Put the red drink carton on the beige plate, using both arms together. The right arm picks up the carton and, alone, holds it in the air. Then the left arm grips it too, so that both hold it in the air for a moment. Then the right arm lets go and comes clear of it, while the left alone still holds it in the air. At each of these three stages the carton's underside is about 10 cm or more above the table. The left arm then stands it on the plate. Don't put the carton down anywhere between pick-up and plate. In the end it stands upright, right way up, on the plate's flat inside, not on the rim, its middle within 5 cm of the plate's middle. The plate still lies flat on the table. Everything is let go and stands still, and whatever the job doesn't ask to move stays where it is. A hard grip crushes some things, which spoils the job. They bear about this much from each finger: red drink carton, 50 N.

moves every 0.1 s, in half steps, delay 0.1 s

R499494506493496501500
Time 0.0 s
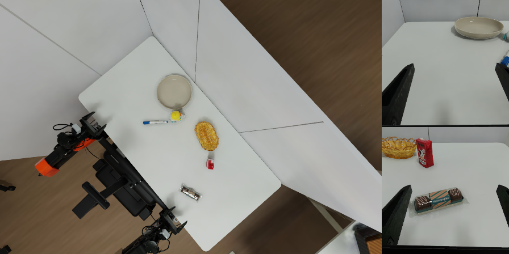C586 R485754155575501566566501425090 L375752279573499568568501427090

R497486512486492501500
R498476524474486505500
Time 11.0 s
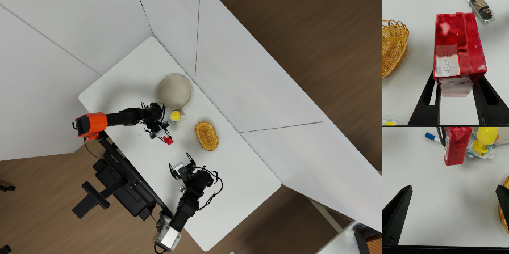C586 R481728229454554570584501555088 L469740250560543433426499433030

hold
hold
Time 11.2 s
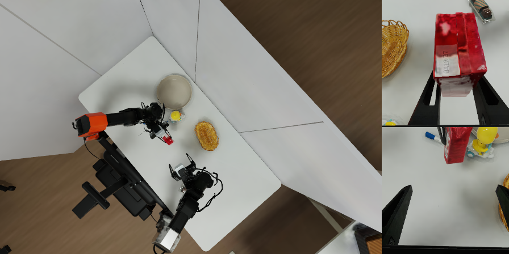C586 R481728228454554571584501554088 L469740250560543433426499433030

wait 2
L500490520500494500490
L501482540500488500490
L499470574500476500490
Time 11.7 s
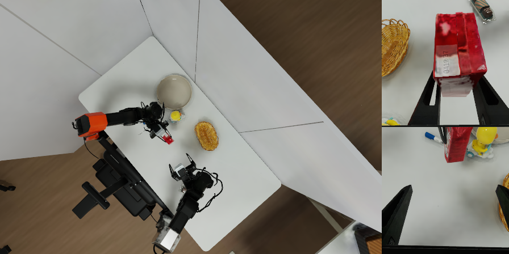C586 R481728228454554571584500554088 L469739253562543435428499431030

L499462597500470500490
L499464622502464499490
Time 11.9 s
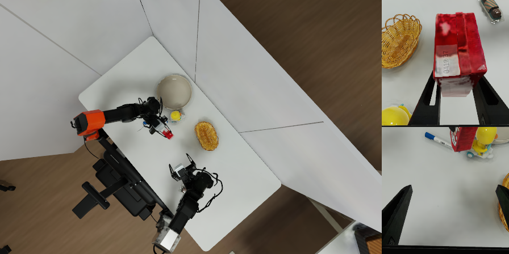C586 R481728228454554571584500554088 L468736262568543441435499424030

L499468635502460499490
L498484641500458500490
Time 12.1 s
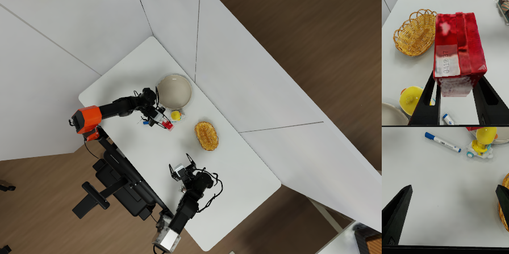C586 R481728228454554571584500554088 L468734272574543448442499418030

L499496642500458500490
L500524640500458500490
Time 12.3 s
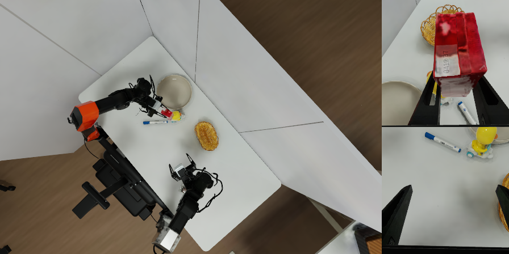C586 R481728228454554571584500554088 L467731288582543462458500409030

L500542637501460502490
L498582618498460504490
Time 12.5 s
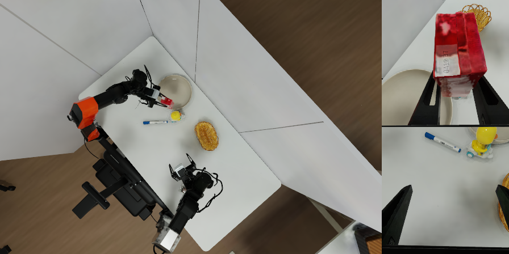C586 R481728228454554571584500554088 L467733302587542475471502404030

L500606604495460504490
L498622570496464505490
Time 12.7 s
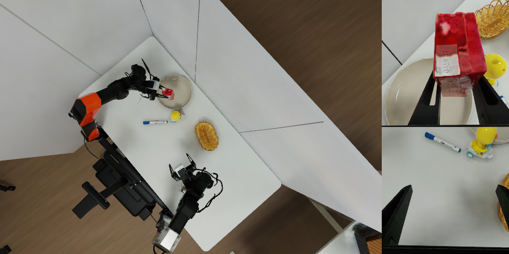C586 R481728228454554571584500554088 L468741313590541487485502401030

L497622545496466505490
L498608520496478505490
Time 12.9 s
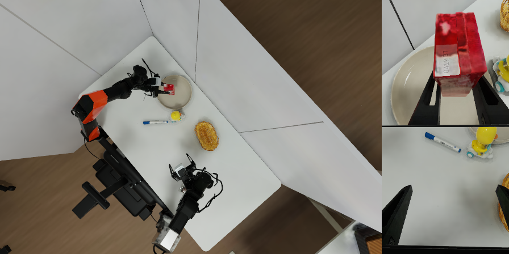C586 R481728228454554571584500554088 L468750318591542496495501400030

L499590506498490504490
L502562499
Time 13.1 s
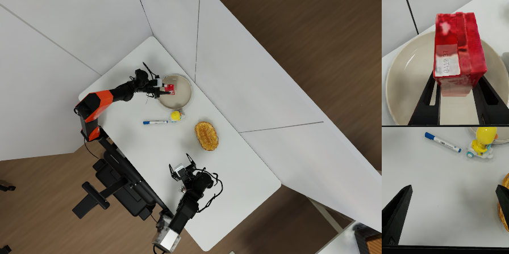C586 R481728228454554571584500554088 L467761320590543502502500400030

L500548497
L503526498
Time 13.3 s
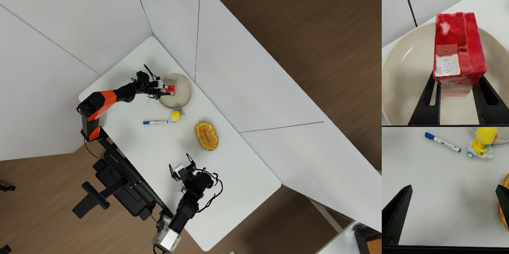C586 R481728228454554571584500554088 L467765320590544502503500400030

L503512498
L503506498
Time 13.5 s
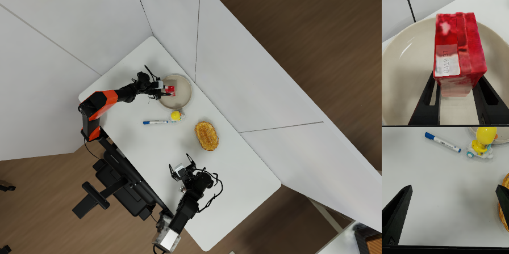C586 R481728228454554571584500554088 L467767320590544502503499400030

L503504498
L502504499
L502504499
L502504499
hold
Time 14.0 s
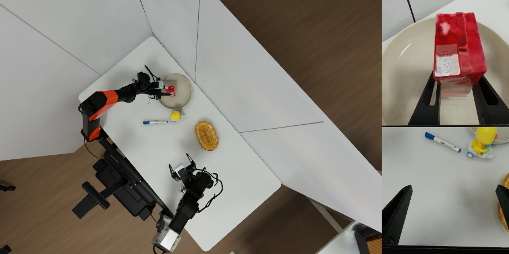C586 R481728228454554571584500554088 L467767320590544502503499400030

hold
hold
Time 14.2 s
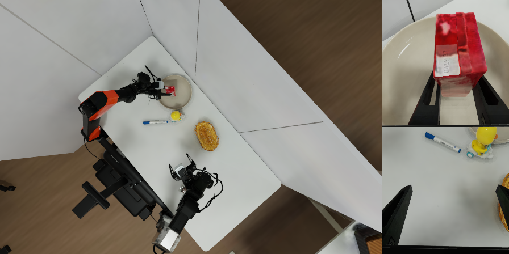C586 R481728228454554571584500554088 L467767319590544502503499400030

hold
L500506500
L500512500
L500514500
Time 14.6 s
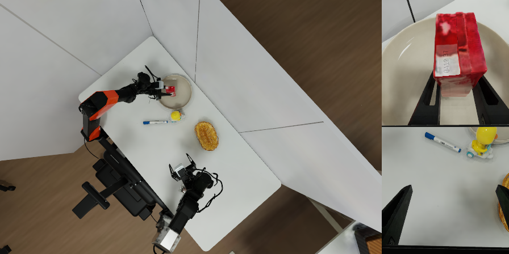C586 R481728228454554571584500554088 L467767320590543502503500400030

L500516500
L500516500
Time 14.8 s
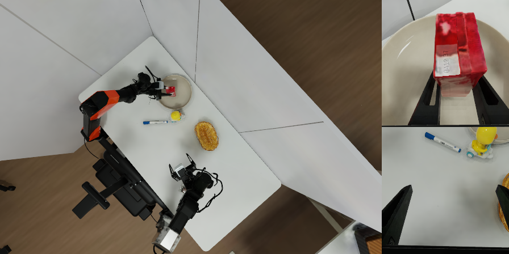C586 R481728228454554571584500554088 L467768320590544502503500400030

L500512500
L499512498
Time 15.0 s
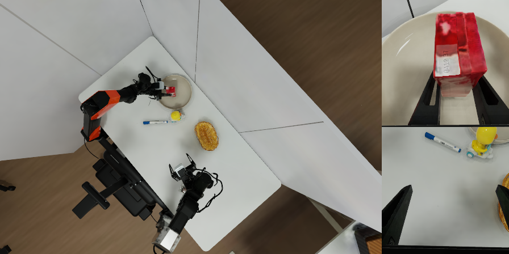C586 R481728228454554571584500554088 L467770320590544502503500400030

L500514500
L500516500
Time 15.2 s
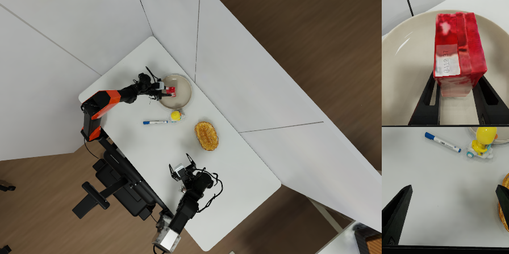C586 R481728228454554571584500554088 L467771320590544502503500400030

L500516500
L499514498
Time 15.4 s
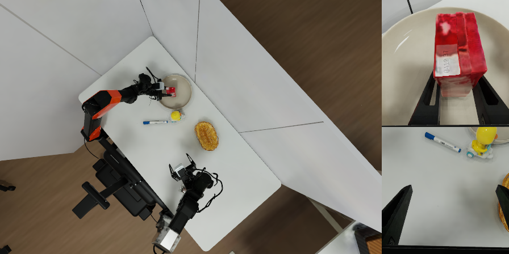C586 R481728228454554571584500554088 L467773320590544502503500400030

L499512498
L500512500
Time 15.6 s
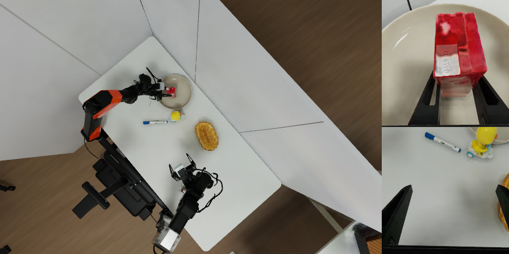C586 R481728228454554571584500554088 L467773320590544502503500400030

L500512500
L500508500
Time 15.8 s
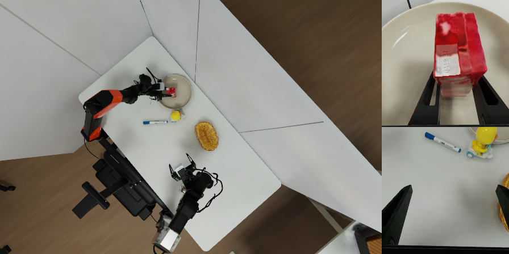C586 R481728228454554571584500554088 L468774320590543502503500400030

L499506498
L499504498
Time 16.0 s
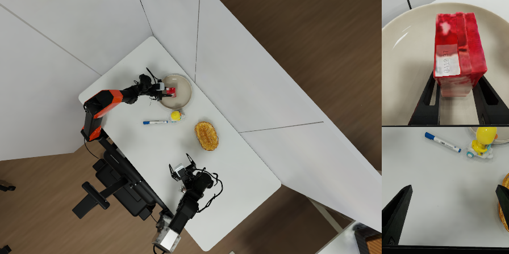C586 R481728228454554571584500554088 L467774320590543502503500400030

L499504498
L499506498
L499504498
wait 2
L499502498500500500525
L500502500500500500525
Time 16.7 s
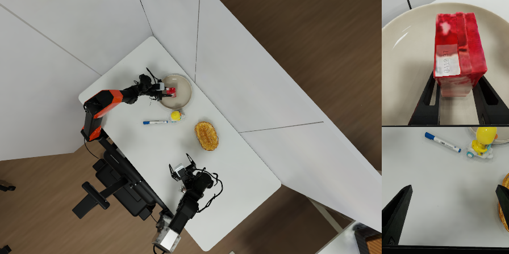C586 R481728228454554571584500554088 L467774320590543502503500400036

L500502500500500500517
hold
